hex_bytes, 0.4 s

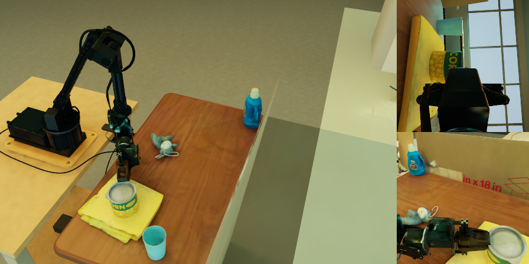R -174 663 577, 13 1 -99, -5 -100 -2, 2. Camera 730, 0 67 74, 100 0 0

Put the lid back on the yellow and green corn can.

7ED8007FD8047ED7E4C52
